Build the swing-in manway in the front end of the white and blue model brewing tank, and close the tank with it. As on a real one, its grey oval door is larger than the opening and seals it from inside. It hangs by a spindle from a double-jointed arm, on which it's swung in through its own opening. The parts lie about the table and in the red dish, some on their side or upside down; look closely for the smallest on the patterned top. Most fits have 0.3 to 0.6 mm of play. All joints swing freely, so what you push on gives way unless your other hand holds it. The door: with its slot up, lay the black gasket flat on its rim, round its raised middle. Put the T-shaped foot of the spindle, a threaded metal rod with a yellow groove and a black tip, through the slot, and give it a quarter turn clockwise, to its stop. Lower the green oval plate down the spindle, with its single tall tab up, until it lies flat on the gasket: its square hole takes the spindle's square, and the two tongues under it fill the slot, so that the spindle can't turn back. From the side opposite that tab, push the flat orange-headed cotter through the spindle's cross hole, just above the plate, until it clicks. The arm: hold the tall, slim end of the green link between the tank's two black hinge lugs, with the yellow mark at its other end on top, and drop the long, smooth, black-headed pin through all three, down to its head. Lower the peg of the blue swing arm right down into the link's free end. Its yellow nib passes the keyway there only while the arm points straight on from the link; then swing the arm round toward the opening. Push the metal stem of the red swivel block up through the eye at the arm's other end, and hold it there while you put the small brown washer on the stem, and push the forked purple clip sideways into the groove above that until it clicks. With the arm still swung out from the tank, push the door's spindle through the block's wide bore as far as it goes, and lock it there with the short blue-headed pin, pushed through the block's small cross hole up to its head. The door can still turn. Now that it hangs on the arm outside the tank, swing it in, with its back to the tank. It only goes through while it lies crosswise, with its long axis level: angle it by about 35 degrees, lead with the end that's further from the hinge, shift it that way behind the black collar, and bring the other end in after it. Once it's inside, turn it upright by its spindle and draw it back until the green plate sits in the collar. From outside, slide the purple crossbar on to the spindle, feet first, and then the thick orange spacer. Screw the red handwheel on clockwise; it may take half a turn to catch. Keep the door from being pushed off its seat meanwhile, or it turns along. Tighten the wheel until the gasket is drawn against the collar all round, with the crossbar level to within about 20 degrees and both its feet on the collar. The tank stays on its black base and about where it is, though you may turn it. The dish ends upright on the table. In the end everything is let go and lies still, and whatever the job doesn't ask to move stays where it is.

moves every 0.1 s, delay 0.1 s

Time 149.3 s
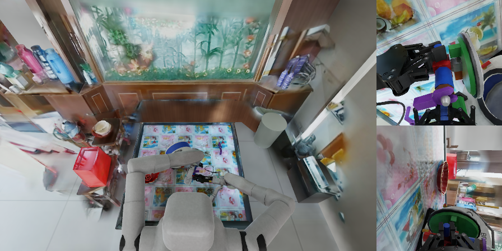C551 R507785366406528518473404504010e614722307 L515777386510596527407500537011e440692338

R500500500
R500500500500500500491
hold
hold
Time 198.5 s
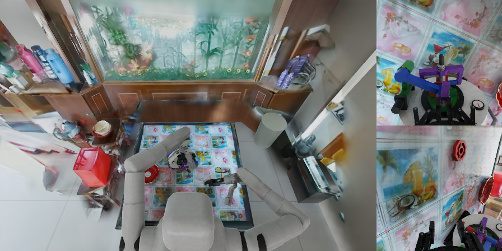C551 R535789354431572504428431497039e624720290 L493768391502600500409502458010e443678334

R551505465495491475500
R552505463495492476500
R552506463495493477500
R550506463495494478500
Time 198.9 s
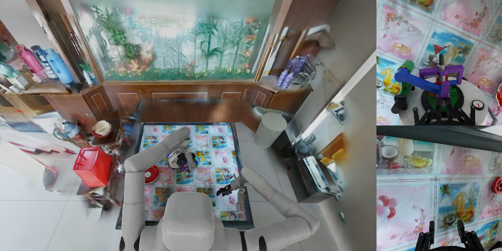C551 R556792338461591489409460491039e627712285 L493768391502600500409502458010e443678334

R545506466496494481500
R541505468496495483500
R536504472496496485500
R531504476496496487500
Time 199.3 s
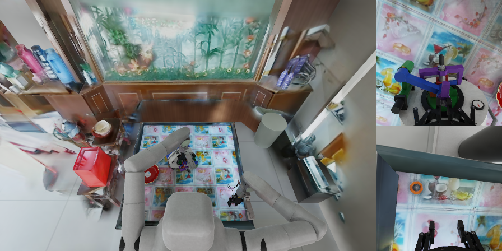C551 R574795324488597480402485486039e629707280 L493768391502600500409502458010e443678334

R525503480497497490500
R521503483498498491500
R516502488498499494500
R510502490498499496500
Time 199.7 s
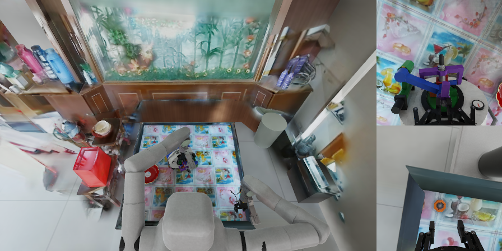C551 R583796316503597476402499482039e630706278 L493768391502600500409502458010e443678334

R506501494
R501501496
R501500498
R501500498
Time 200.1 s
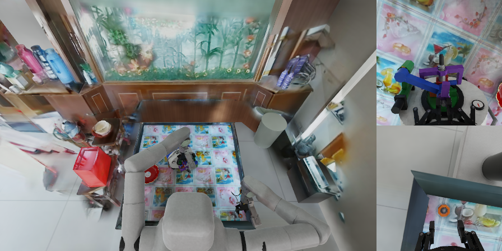C551 R585796315506597475402501481040e630706277 L493768391502600500409502458010e443678334

R501500498
R501500498
R501501498
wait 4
R501510499500501500495
R501518497500501500495
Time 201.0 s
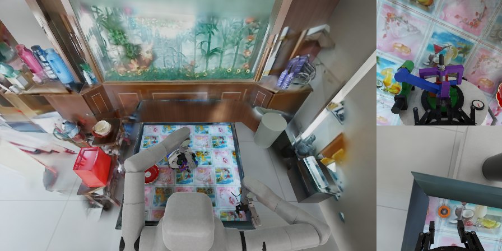C551 R585797315506597475402501481039e630706277 L493768391502600500409502458010e443678334

R500519495
R499513496
R499510497
R499510498
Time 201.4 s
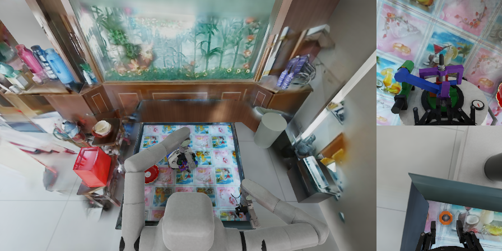C551 R586803313506597475402501482035e630707278 L493768391502600500409502458010e443678334

R499509498
R500508499
R500507499e499498505
R499507498e499497505
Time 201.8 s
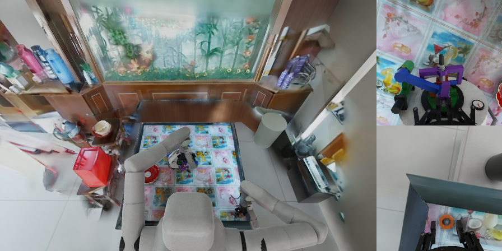C551 R586807312506596474402501482035e629708279 L493768391502600500409502458010e443678334

R499504503
R499503503
R499502502500500501493
R499501501500500501493
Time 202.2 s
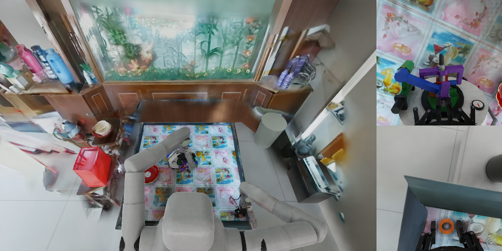C551 R586808312506596474402501482034e629708280 L493768391502600500409502458010e443678334

R500500501500500500495
hold
hold
hold
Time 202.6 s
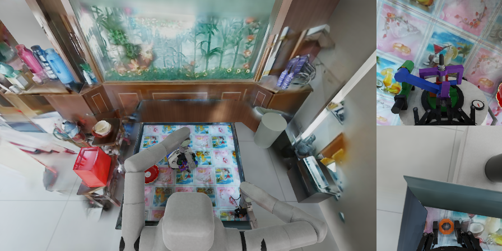C551 R586809312505596474402501482028e629708280 L493768391502600500409502458010e443678334

hold
R499500501500499500472
R500500501500499500472
R500500501500500500477
R500500501500500500477
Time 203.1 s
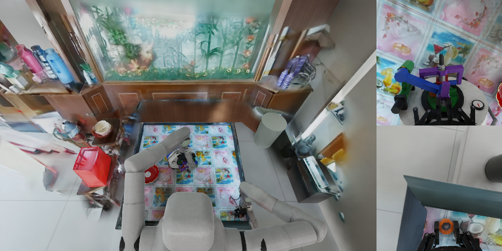C551 R586809312505596474402501482024e629708280 L493768391502600500409502458010e443678334

R500500501500500500477
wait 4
R500487501
R500474501
R496478519508497498490
R492488535515495496490
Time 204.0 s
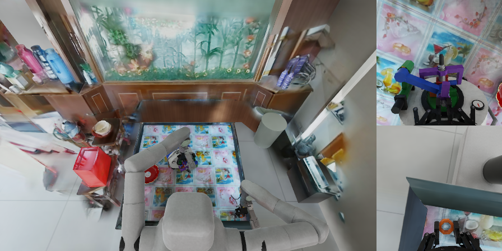C551 R586803313506597475402502481024e629707279 L493768391502600500409502458010e443678334

R478494547521493497490
R469496555525491498490
R458495552524491502490
R452496547523491504490
